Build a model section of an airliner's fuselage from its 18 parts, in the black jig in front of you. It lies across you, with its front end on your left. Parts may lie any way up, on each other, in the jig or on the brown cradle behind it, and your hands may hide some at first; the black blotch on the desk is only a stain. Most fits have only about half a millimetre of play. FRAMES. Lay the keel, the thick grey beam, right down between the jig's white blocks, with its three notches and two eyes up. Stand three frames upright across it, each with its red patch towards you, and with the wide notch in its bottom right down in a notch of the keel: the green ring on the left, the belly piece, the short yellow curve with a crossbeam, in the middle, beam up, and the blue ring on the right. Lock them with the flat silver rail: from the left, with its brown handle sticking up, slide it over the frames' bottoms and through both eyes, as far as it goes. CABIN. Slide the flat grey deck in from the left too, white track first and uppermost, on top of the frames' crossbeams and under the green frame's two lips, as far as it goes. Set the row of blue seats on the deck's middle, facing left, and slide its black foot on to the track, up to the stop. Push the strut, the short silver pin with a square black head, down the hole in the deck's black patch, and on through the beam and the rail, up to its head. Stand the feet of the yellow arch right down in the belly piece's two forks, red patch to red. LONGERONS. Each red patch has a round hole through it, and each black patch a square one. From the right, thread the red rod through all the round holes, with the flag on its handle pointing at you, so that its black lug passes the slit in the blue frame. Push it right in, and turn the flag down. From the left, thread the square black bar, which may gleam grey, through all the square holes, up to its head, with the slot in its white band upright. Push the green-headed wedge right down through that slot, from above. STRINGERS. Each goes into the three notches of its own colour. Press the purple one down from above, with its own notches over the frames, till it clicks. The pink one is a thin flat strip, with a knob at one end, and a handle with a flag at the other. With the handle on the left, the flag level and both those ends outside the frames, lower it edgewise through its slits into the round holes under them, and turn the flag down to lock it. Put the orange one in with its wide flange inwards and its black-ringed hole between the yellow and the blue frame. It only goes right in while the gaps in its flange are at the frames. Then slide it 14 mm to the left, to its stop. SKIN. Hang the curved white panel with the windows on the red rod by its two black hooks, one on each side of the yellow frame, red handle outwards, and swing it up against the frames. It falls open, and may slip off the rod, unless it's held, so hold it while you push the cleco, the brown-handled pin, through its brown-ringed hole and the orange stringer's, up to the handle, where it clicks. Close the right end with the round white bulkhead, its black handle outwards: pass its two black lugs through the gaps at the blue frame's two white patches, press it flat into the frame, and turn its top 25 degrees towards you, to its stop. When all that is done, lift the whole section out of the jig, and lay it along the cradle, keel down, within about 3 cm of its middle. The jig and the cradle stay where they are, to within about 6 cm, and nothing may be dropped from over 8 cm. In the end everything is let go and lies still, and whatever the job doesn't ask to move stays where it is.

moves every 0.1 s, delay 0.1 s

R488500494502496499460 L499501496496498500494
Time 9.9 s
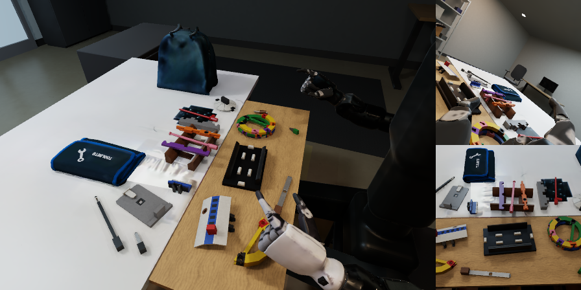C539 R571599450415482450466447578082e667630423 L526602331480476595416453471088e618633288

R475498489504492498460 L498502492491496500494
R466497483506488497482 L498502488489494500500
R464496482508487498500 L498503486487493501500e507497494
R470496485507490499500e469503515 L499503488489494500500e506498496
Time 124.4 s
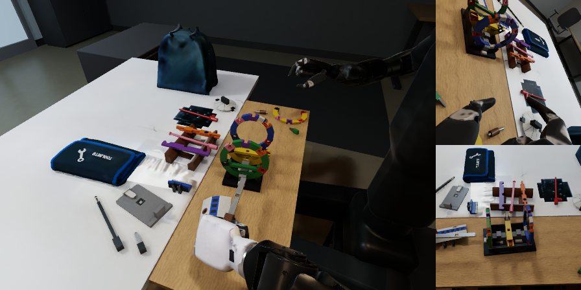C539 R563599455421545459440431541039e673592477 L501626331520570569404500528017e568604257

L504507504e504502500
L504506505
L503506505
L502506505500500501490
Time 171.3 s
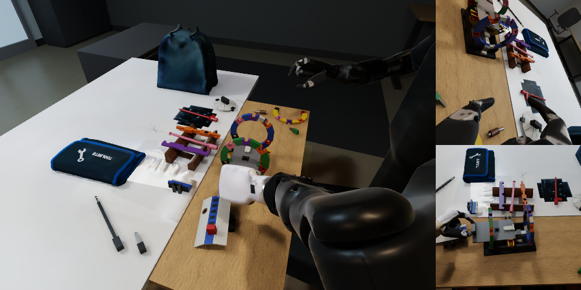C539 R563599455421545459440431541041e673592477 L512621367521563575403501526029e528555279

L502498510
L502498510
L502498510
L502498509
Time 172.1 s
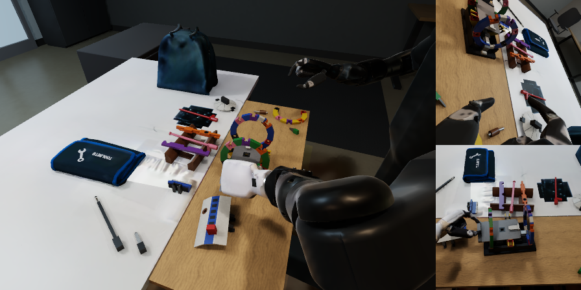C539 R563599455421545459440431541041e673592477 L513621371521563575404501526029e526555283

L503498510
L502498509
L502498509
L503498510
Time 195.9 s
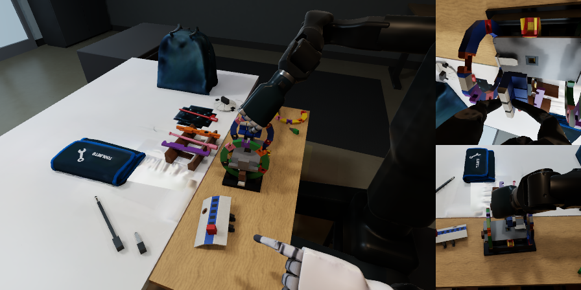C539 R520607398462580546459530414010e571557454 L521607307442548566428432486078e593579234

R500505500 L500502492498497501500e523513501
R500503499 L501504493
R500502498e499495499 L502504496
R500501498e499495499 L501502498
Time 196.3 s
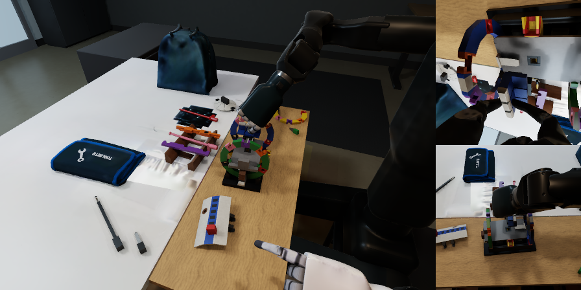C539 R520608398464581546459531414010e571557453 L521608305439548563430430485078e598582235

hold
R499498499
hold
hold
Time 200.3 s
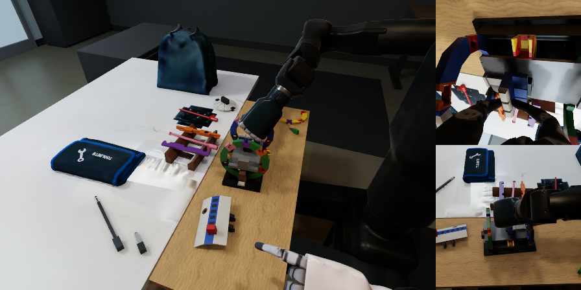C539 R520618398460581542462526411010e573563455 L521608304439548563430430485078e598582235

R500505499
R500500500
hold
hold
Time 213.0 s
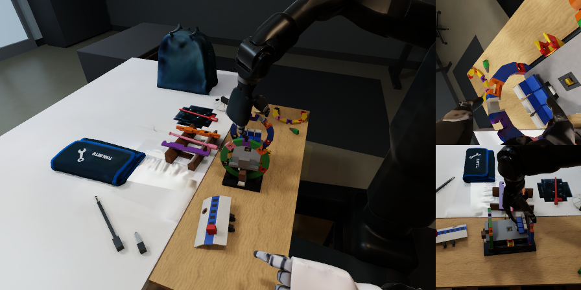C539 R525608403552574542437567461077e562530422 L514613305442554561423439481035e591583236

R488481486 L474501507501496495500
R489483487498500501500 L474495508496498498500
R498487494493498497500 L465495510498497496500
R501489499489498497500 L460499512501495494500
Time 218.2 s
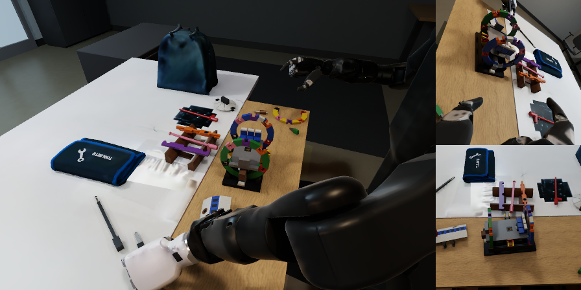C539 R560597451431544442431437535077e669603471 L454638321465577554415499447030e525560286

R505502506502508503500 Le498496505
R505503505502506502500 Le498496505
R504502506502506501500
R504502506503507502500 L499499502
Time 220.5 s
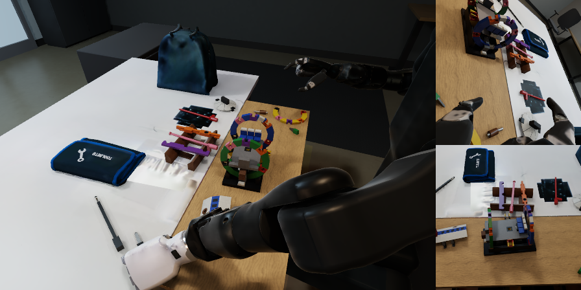C539 R563599455421545459440431540077e674606465 L453640324465577554415499447030e524561290

L498504503
L500506502
L500507500
L500505500
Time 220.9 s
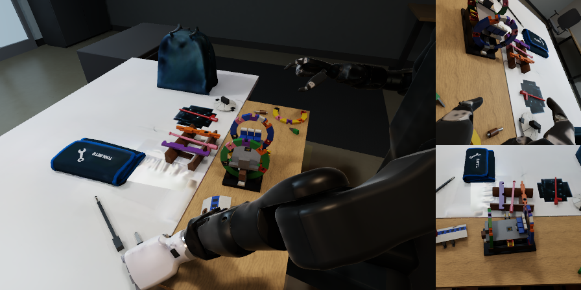C539 R563599455421545459440431540077e674606465 L452642325465577554415499447030e524562291

L500503499
hold
hold
hold
L500501499500500500472
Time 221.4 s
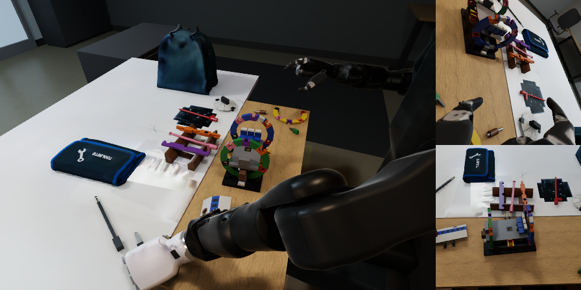C539 R563599455421545459440431540077e674606465 L452643325465577554415499447030e524563292

L500500499500500500472
L500500500500500500491
L500500500500500500491
L500500500500500500491
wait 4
R494495489501498501460 L500486499
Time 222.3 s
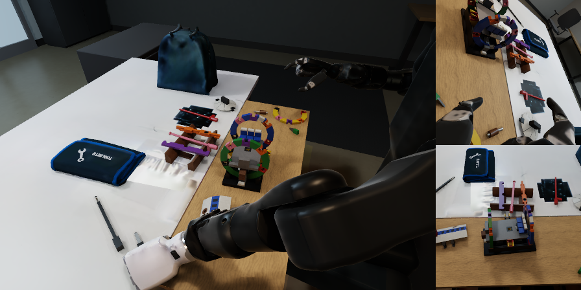C539 R563599455421545459440431540077e673607465 L452643325465577554415499447013e524562291

R488490479503496503460 L500472499
R484484468504493505470 L504463506501502503491
R482482465504493505490 L505458509502504507491
R484482469504494504500 L510465511503505506491
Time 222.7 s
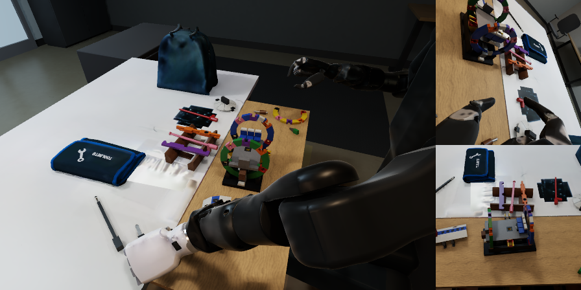C539 R558595447421544458441427534030e668609465 L455633328465575556414498450013e524556289

R484482468503494505500 L514471515503506508491
R483482467504493505500e468516492 L518474518504507510491
R482481464504493505500e464518489 L522478521504508509491
R488484477501496505500 L515487511503505505491
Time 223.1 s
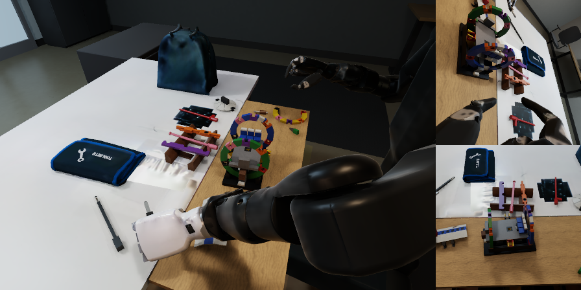C539 R552590436422543455442423526030e658614464 L461623335462568563410489458013e525552285

R489484476501495505500 L514487511503505505491
R486486472504494504500 L517483515503506508491
R483482465504493505500e461514485 L522481520504508509491
R489486476502495504500e472515481 L515488513503505505491e504506491
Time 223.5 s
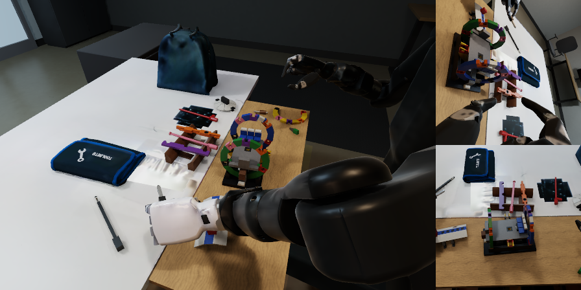C539 R548587428423542453444420521030e649617462 L466618340462562568408482464013e526552283

R490485477501496504500 L515489512503505506491e510522477
R488485475503495504500 L519486515503507509491
R487483472503494504500e466509482 L523490513504506507491
R488485474503495504500e469511477 L525494512505506506491
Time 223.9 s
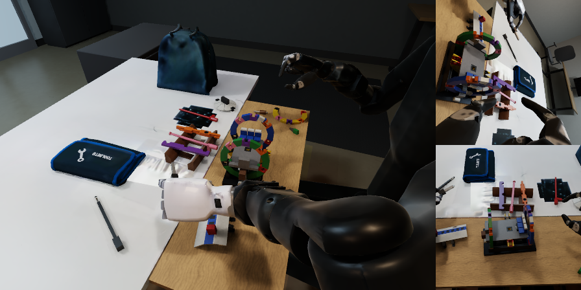C539 R543582418424541450446417513030e638621456 L473609350463554576408471475013e530560276

R490486478501496504500 L525492515505507508491
R492488481501496503500 L524492516504507507491
R495493488501497502500e486506483 L524493518504507507491
R498497494e492508481 L525490522504508508491
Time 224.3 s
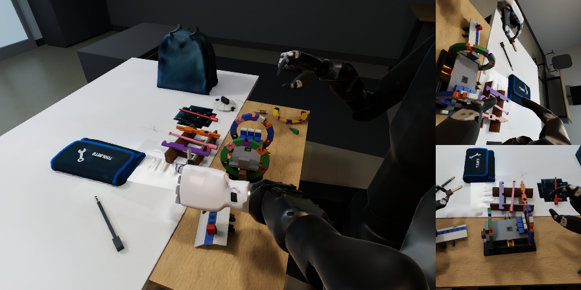C539 R541578412425539447449415510030e630624451 L481605355464546581410461482013e534569272

R499499499 L524491522505508507491
L524491522505509508491
L525490523505509510491
Re498506485 L523490522504508508491
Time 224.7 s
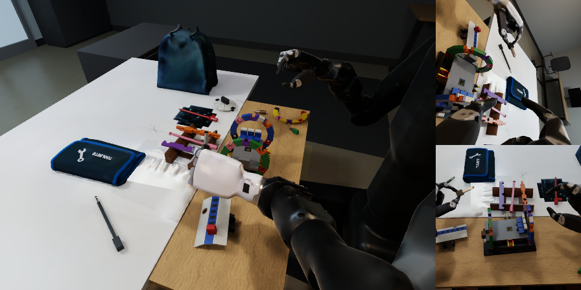C539 R540577411424538446450414510030e628626446 L490599365469536588415448492013e535577273

Re497507482 L524491523504509508491
L525489525505510510491e506525507
L522491523505508508491e508527506
L521496521505508506491
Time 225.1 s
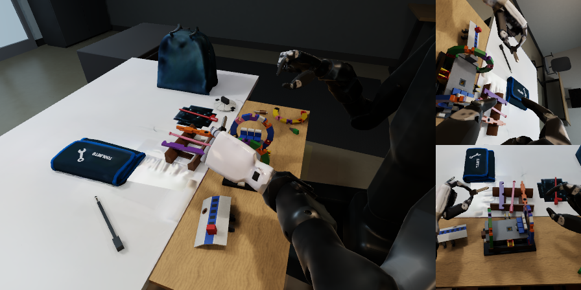C539 R540577411425538446450414510030e627627442 L499593375476526594422437498013e536583276

Re497504487 L524495524504509509491
Re496505486 L521494523503508508491e505522511
L522493524504509508491e507525512
L522493523506509509491
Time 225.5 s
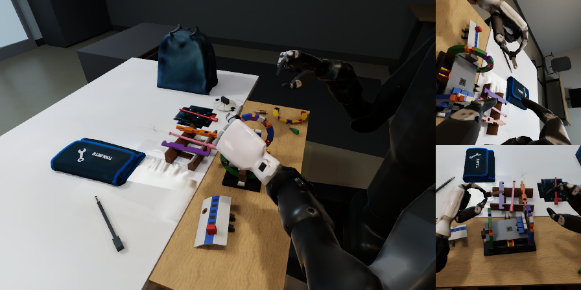C539 R540578411425538446450414510030e627628440 L507591382484521597431428504013e537590280

L520497521504508507491
L518497520503507507491e506519514
Re497503490 L517495518503507507491e509521512
Re497503489 L513497515504505504491
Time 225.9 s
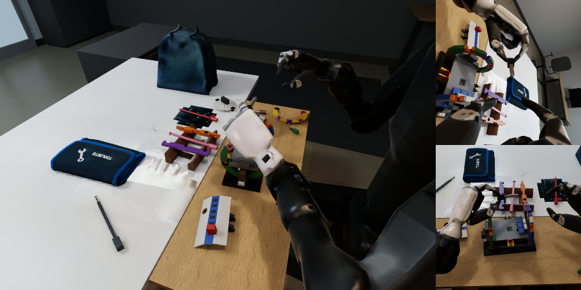C539 R540578411425539447449414509030e627628439 L515588391494514599442419508013e538596285

L510500512503504503491
L507499508501503502491
L506498507501502502491e508513505
L506498506501502503491e510515505
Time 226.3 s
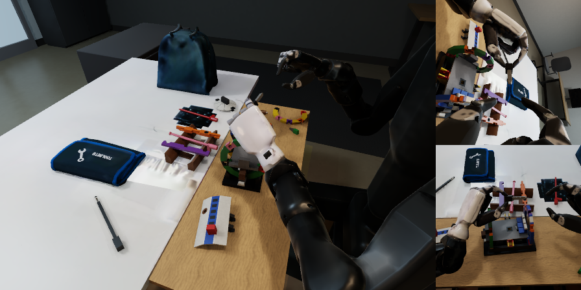C539 R540577411425538446450414510030e626629437 L518588394497512599445417509013e540600288

L505499506502502502491
L505501505501502501491
L506500506501502502491
Re498502493 L507499507502503503491e505509506
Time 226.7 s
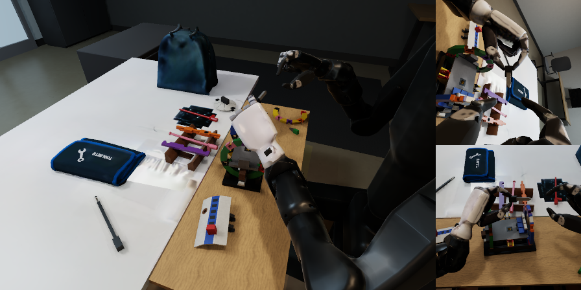C539 R540578411425538446450414510030e626629437 L520587396499511599448415509013e542604289

Re497502493 L504499505e506509505
hold
hold
hold
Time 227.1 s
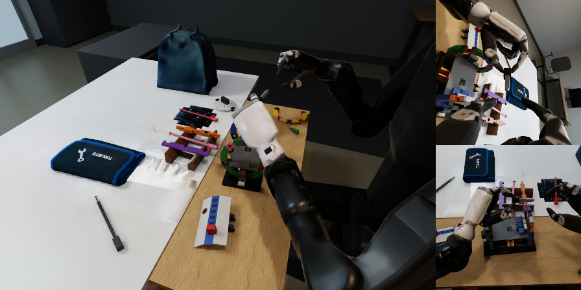C539 R540578411425538446450414510030e625629435 L521587398502509600450414509013e543606291

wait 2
R490505493
R482509488
R485506488
R487503488
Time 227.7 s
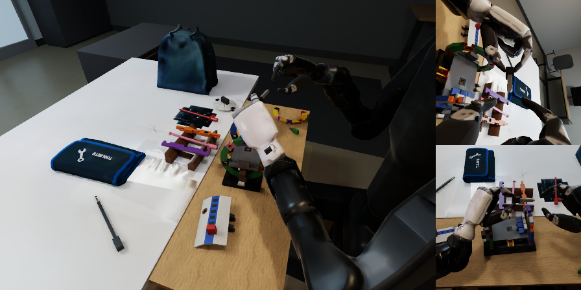C539 R536581409425540447448415510030e624630432 L522587398502509600450414509013e543606291

R487503490
R488504489
R490502491
R492501492
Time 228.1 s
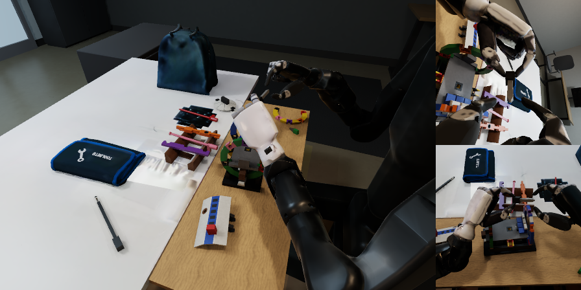C539 R531584406425540447448415510030e622630429 L522587398502509600450414509013e543606291

R495499495
R496499495
R495499495
R494500494
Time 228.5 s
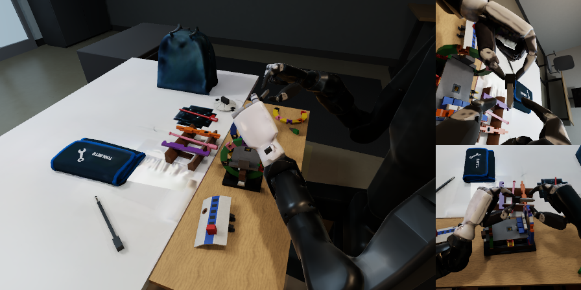C539 R530584405425539447448415510030e621630428 L522587398502509600450414509013e543606291

R493500494
R495499495
R497498497
R499497498
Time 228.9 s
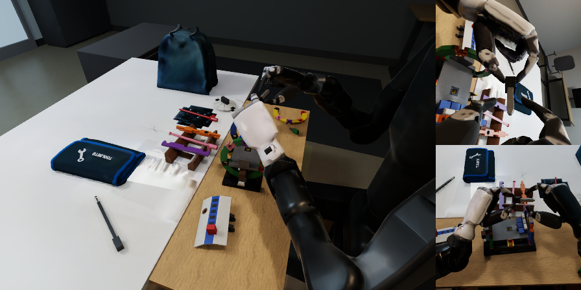C539 R528585403425539447448415510030e620630427 L522587398502509600450414509013e543606291

R500497499
R500497499
R500497498
R500497499
R500498499
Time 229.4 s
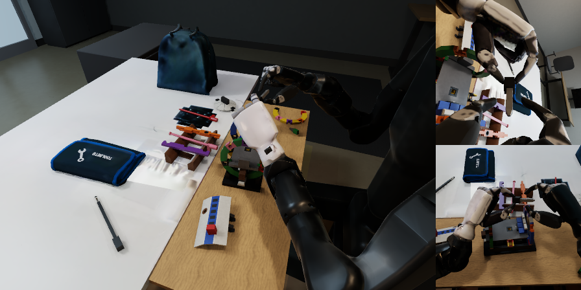C539 R528585403425539447449415510030e620630427 L522587398502509600450414509013e543606291

hold
hold
hold
R500500500501500500473
R500500500501501500473
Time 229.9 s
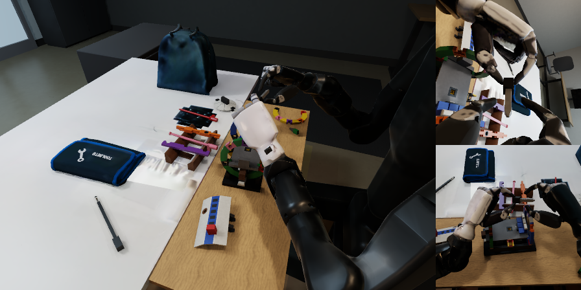C539 R528585403425539447449415510008e619630427 L522587398502509600450414509013e543606291

R500500500501500500494
hold
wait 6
L500500500500500500527
L500500500500500500527
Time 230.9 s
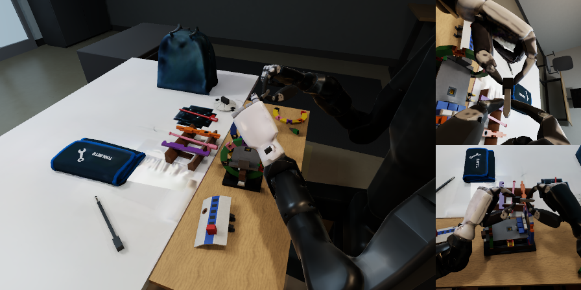C539 R527585403425539447449414509007e619630427 L522587398502509600450414509015e543606291

L500500500500500500518
L500500500500500500505
hold
hold
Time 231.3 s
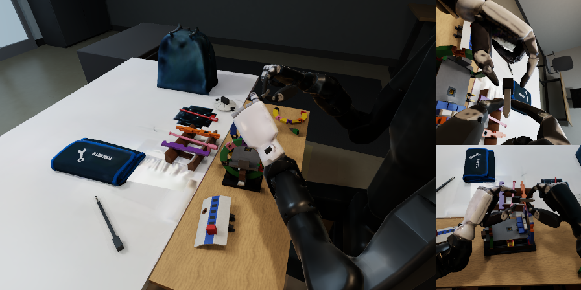C539 R527584403425539447449414509007e619630427 L522587398502509600450414509031e543605289

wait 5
L499499486
L499498472
L498501461498497499500
L497504457497494498500
L499506459497493498500e522499462
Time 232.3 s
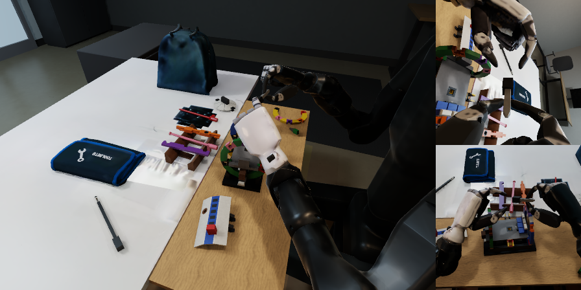C539 R527584403425539447449414509007e619630427 L522587389501510600449414509031e545604283

L499509460496491497500e526501463
L499512460495490496500
L501514459494490495500
L501510471496492497500
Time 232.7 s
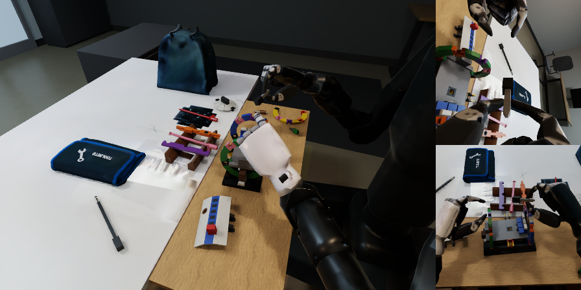C539 R527584403425539447449414509007e619630427 L521590373488516598444417507031e554603269

L501509470496492497500e525500476
L500510466496491497500e529500474
L501512460495489496500
L501512471496492496500
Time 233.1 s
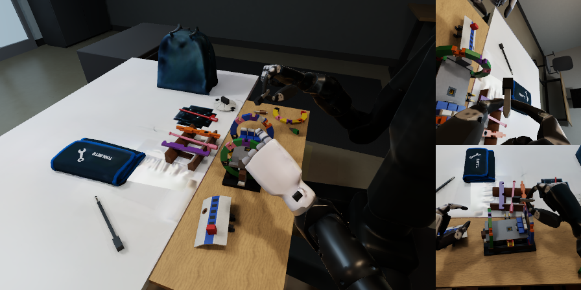C539 R527584403425539447449414509007e619630427 L521592363479520596442419504031e562602261

R500499500497499499498 L502509471496493497500
R499498500494498498498 L500509466496491497500e529495478
R499499501493498498498 L500510460495489496500e535493475
R498499502496499498498 L502511471496492496500
